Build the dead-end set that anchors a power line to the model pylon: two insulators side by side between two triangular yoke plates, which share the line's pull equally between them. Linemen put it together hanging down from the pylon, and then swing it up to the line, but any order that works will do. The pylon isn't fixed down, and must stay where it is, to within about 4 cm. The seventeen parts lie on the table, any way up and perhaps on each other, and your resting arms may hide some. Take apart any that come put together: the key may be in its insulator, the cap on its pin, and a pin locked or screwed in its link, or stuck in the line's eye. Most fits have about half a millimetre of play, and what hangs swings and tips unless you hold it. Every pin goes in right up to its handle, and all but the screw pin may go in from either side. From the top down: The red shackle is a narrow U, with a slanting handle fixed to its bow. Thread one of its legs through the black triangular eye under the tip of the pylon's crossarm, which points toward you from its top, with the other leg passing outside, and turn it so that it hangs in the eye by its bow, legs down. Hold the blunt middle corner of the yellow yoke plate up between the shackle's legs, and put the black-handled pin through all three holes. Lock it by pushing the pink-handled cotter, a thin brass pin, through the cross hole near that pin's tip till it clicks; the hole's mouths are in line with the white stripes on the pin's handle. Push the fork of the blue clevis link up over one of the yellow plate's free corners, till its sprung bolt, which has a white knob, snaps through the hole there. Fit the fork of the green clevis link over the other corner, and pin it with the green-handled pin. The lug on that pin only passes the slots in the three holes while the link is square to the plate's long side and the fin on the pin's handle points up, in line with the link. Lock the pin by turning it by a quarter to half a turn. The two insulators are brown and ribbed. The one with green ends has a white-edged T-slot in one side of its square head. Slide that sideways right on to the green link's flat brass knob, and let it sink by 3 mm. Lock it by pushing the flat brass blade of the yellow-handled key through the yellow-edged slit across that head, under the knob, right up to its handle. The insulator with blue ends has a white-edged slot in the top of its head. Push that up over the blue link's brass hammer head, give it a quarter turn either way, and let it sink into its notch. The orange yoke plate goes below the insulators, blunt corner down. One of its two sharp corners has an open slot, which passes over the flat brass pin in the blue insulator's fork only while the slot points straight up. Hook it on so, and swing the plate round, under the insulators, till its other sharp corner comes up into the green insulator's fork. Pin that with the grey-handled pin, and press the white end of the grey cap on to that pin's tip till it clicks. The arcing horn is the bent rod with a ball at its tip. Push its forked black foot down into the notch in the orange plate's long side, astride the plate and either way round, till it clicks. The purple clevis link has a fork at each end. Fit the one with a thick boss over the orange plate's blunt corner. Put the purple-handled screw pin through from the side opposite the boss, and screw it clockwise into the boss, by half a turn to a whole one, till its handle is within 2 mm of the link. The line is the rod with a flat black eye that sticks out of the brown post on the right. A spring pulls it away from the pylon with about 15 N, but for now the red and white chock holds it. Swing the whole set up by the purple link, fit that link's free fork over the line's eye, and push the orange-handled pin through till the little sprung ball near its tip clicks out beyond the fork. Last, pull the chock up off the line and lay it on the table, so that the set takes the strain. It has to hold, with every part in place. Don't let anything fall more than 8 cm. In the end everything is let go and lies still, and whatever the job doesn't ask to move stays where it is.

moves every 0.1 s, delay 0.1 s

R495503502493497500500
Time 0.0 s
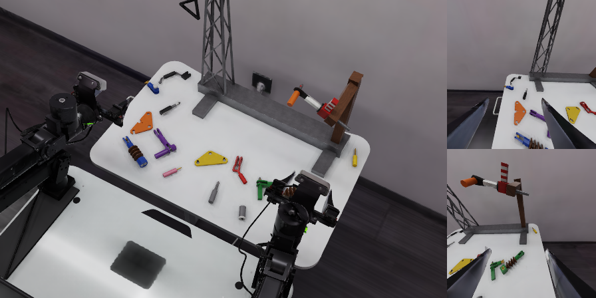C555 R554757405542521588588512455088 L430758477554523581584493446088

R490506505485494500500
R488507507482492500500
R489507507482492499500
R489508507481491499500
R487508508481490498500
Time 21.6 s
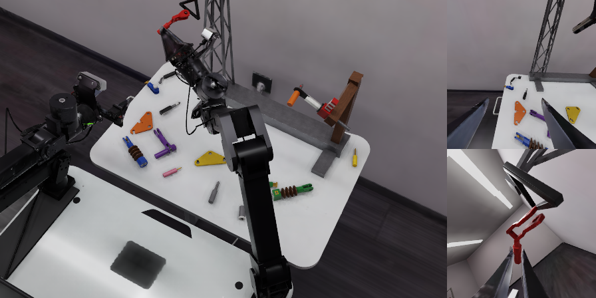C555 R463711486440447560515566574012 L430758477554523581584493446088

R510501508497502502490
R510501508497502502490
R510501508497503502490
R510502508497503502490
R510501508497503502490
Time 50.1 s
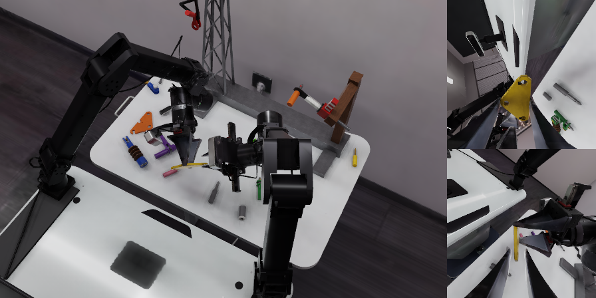C555 R489768432412545514493459591022 L479772427512543410518588544048

R499502497501497502500
R498500497499498502500
R498499497498499503500
R498500497498499503500
R498500497497499503500
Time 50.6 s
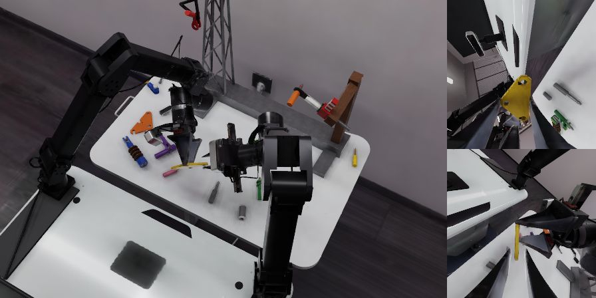C555 R489768432411544513491456589022 L479771427512543410518588544048

R499500497
hold
hold
hold
hold
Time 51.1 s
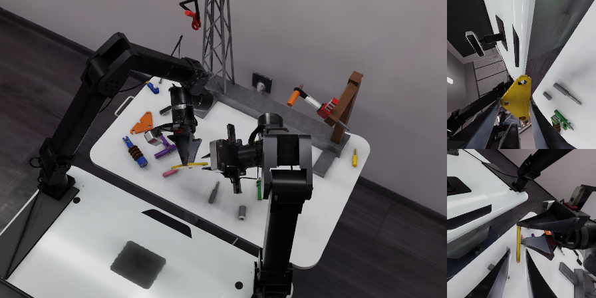C555 R489768431410543511491458590022 L479771427512543410518588544048

R494504502501501500500
R488507503
R488507504
R491506504
R493506503
R493507502
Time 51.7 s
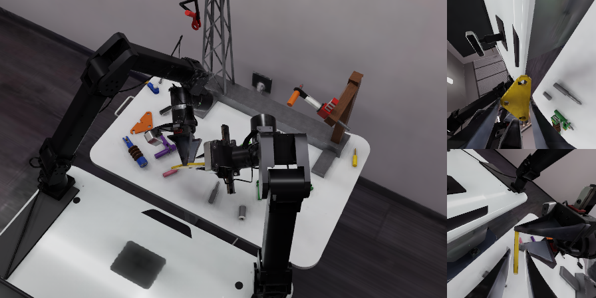C555 R484770432410541512492457590022 L479771427512543410518588544048

R496506502
R496506502
R495506502
R494507502
R494506502
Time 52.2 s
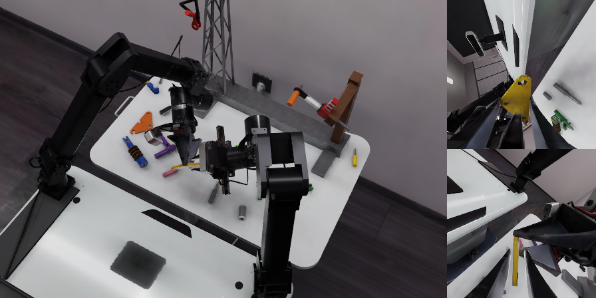C555 R481771432410541512492457590022 L479771427512543410518588544048

R497505502
R500504502
R501504502
R501503501
R501503501
R501503502
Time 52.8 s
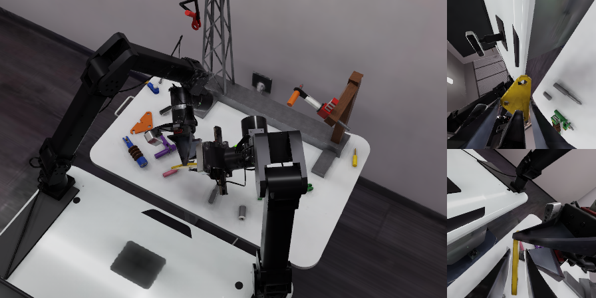C555 R480772433410542512492457590022 L479771427512543410518588544048

R501502501
hold
hold
R500500500501500500477
R500500500500500500478
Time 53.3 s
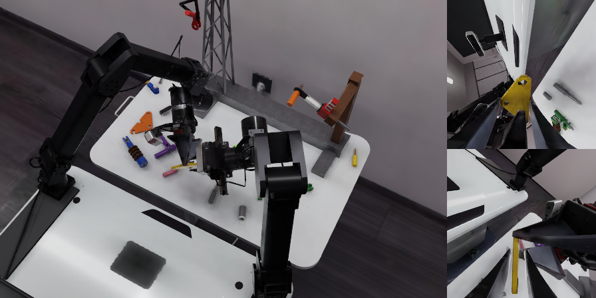C555 R481773433410543513492457590010 L479771427512543410518588544048

R500499500500500500490
R500499501501500500495
R499499501501500500494
R500499501500500500495
hold
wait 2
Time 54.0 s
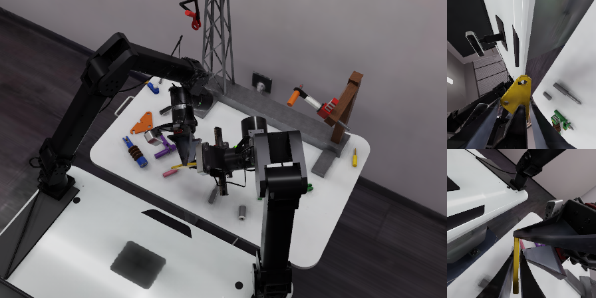C555 R481773433411543512492458590006 L479771427512543411518588545048

hold
L500500500500500500515
L500500500500500500515
L500500500500500500513
hold
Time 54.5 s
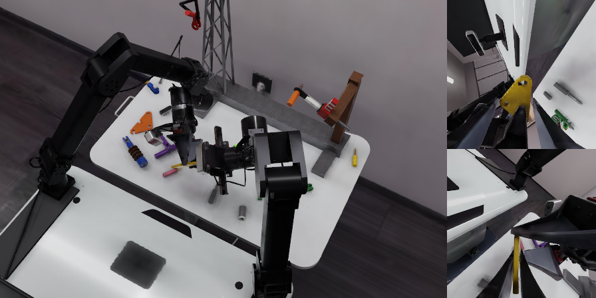C555 R481773433411543513492457590006 L479771427513542410518588544060

hold
hold
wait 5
L498495511
L497490521
L491495523505503495500
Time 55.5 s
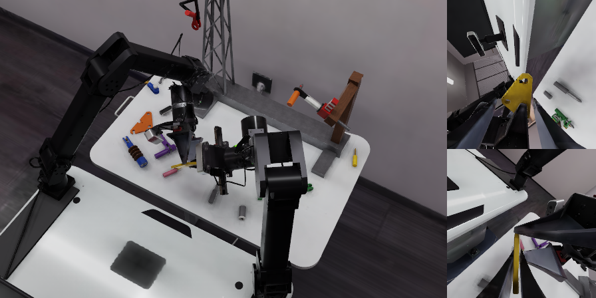C555 R481773433411543513492457590006 L479770429513543411519587545061

L486503518510508491500
L486507515514511487500
L488508516515511485500
L488510517515511485500
L489511518515512485500
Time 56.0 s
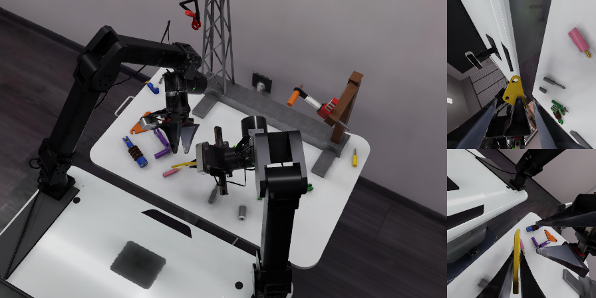C555 R481773433411543513492457590006 L473770437510555417537575555061

L490512519515512486500
L490512520515513486500
R499495511499503501494 L491512521516513486468
R500490523497506501494 L491513521516514486468
R500484534496508501494 L493512519514512488480
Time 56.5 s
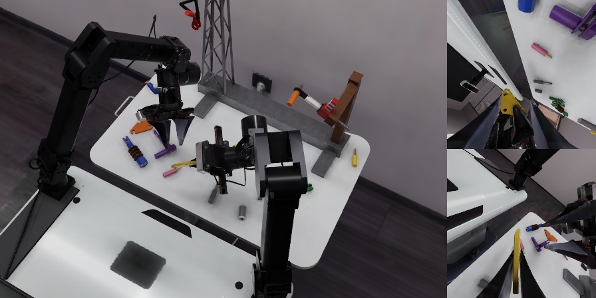C555 R480771436410542514495458591006 L468775446509572432564549560033

R501483537494510501494 L494511518512511490500
R502484536493510501494 L495510516511510491500
R502484536493511502494 L495510516511510492500
R502482536493511502494 L496510516511509492500
R503481537493511502494 L496510516511509492500
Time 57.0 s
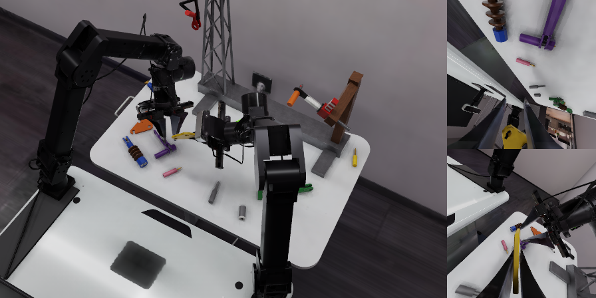C555 R481764450411541522507466594006 L465779452509580441577532556030

R503487527495508501494 L498507512508507494500
R503487525495509502494 L498507513508507495500
R503483529494510503494 L497508514509508494500
R503477536495511504494 L496509516511510493500
R503483527497508502494 L498507513509507495500
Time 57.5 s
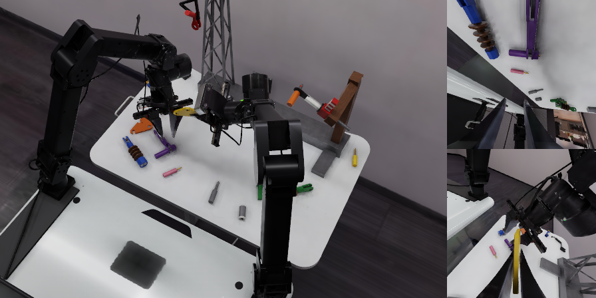C555 R482756463413539530521475594006 L463782456510586450585519549030

R503483525496509503494 L499507514509507495500
R503480529495510504494 L498508515509508495500
R504474534495511505494 L497509517511510494500
R504481526497509503494 L498507514508508495500
R504480524496509504494 L499506514509508495500
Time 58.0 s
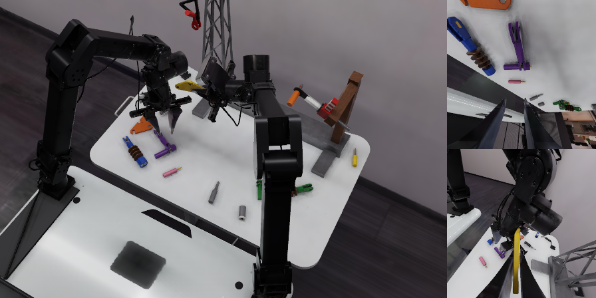C555 R483748475414536538534483593006 L461785461511591460591507540030

R504476527495510505494 L499507515510509495500
R506470532495511507494 L498509517511510494500
R505479523496509505494 L499507514508507495500
R505479522496509505494 L499506515509508496500
R505474525496509507494 L499507516510509496500
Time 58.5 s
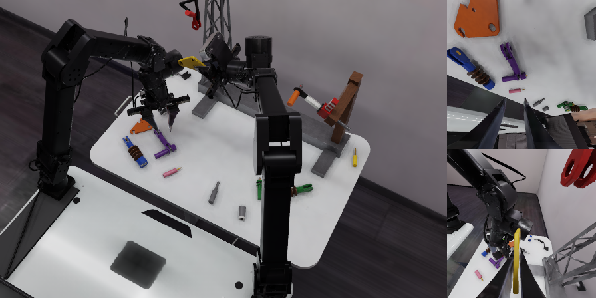C555 R485739485416532545545494589006 L459788466513594469595497530030

R506466529496511508494 L498508518512511495500
R505476521497508506494 L499506514509508496500
R504488512499506503494 L499507518511510495500
R503497506500503501494 L498509521514513494500
R502498505 L497510525517516493500
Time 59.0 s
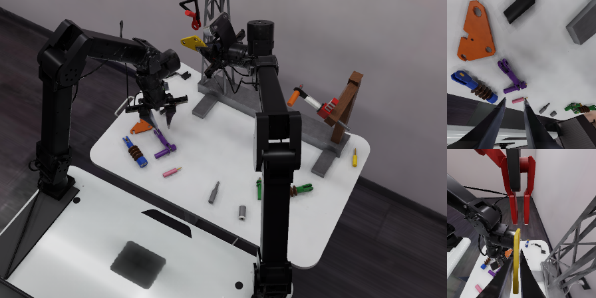C555 R486730492418527550553504585006 L458791471515597479598488515030

R502497505 L498510527519517493500
R501496505502502499494 L499509527519517494500
R501496505502502499494 L499508526519517494500
R501497504 L499507526519518494500
R500498502 L500506526519518494500
